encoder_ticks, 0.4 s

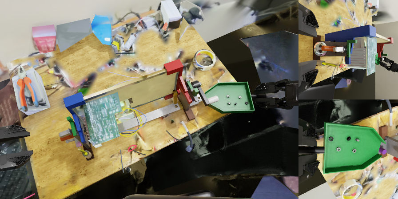R joints -69 -90 102 -89 -22 -19 32, 405 -446 87, 40 43 -81, 91 -17 37, 16. L joints 78 95 45 -84 61 -29 -65, 371 347 181, 15 -85 -50, -99 -17 0, 49. Camera 157 24 823, 40 -9 -91, -21 -98 0
1262,1022,3203,1041,1794,1828,2415,16,2930,3124,2561,1094,2740,1721,1305,49

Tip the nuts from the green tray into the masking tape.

1224,1063,3167,981,1721,2042,2388,0,2930,3124,2561,1094,2740,1721,1305,50
